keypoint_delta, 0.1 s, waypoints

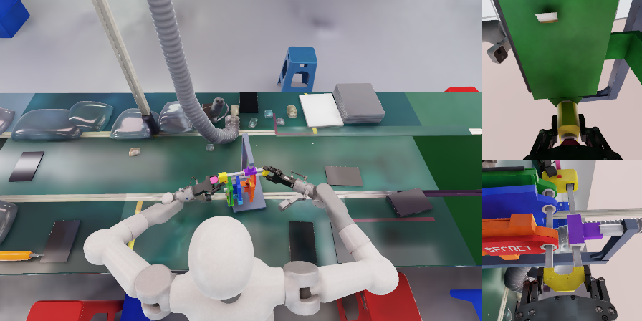R 129 976 580, -90 0 44, 0 -100 -1, 54. L -72 994 543, 90 -38 20, -22 -2 97, 28. Camera 1244, 1 84 55, 100 -2 0

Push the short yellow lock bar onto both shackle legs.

R500501501500457498500539498 L506500500507501472494499527
